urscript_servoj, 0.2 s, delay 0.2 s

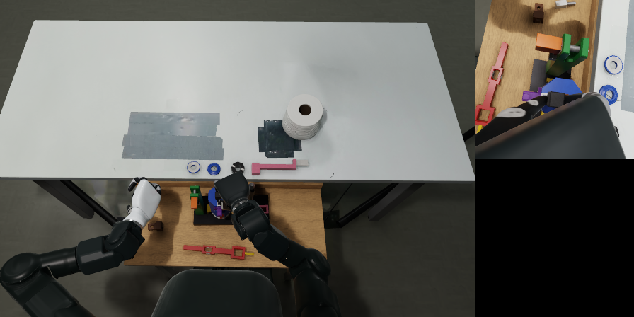R joints -49 -7 37 -18 -74 25 72, 439 41 147, 8 48 -87, 97 17 19, 16, tips -18 96 192, -10 129 185, -19 101 133, -40 110 125, -61 122 120. L joints -51 62 -68 -35 84 22 -56, 437 273 126, 27 33 -91, 78 -62 1, 83, tips 61 64 156, 54 177 155, 50 112 118, 72 114 107, 94 120 97. Camera 77 -37 1145, 44 2 -90, 5 -100 0
servoj([-0.8587, -0.1281, 0.6397, -0.3167, -1.2997, 0.4429, 1.2562]) # right
rq_move(213) # right
set_thumb([-0.018, 0.096, 0.192]) # right
set_index([-0.010, 0.129, 0.185]) # right
set_middle([-0.019, 0.101, 0.133]) # right
set_ring([-0.040, 0.110, 0.125]) # right
set_little([-0.061, 0.122, 0.120]) # right
servoj([-0.8938, 1.0843, -1.1895, -0.6106, 1.4600, 0.3904, -0.9702]) # left
rq_move(43) # left
set_thumb([0.061, 0.064, 0.156]) # left
set_index([0.054, 0.177, 0.155]) # left
set_middle([0.050, 0.112, 0.118]) # left
set_ring([0.072, 0.114, 0.107]) # left
set_little([0.094, 0.120, 0.097]) # left

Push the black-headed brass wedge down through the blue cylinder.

servoj([-0.7912, -0.0747, 0.5835, -0.3038, -1.3380, 0.3525, 1.2404]) # right
rq_move(255) # right
set_index([-0.010, 0.128, 0.185]) # right
rq_move(33) # left
set_thumb([0.061, 0.065, 0.156]) # left
set_index([0.054, 0.176, 0.156]) # left
